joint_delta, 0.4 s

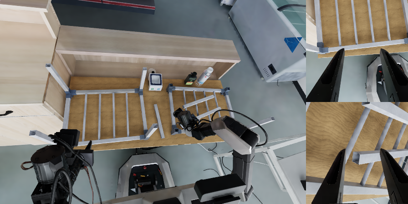R joints 30 128 -53 -19 -42 -16, 399 -223 133, 59 -37 -72, 34 -69 64, 43. L joints 0 62 -58 34 -6 5, 257 318 419, 70 -10 -71, -14 -99 1, 44. Camera 161 186 947, 39 -22 -89, -14 -97 18

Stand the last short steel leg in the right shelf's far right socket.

R509500491503521459501 L500500500500500500499
